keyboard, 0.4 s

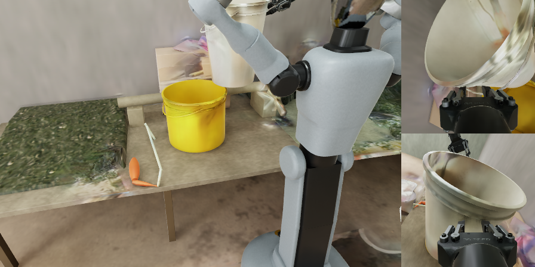R 308 153 1398, -88 48 1, -20 -38 90, 36. L 11 155 1310, 28 66 70, 28 64 -72, 36. Camera 809, -1 51 86, 100 1 0

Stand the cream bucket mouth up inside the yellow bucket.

R> a24 w2 k1 L> a24 w3
